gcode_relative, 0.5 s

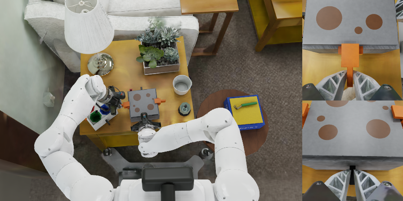R 393 57 40, 58 5 -82, 9 -100 0, 9. L 478 182 69, 3 -34 -94, -100 -8 0, 8. Camera -11 26 1423, 35 0 -94, -4 -100 -1

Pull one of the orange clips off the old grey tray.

T1 G91 G1 X0.0 Y0.0 Z0.0 A0.0 B0.0 C0.0 S0.0
T2 G91 G1 X-0.6 Y11.0 Z0.0 A0.0 B0.0 C0.0 S0.0
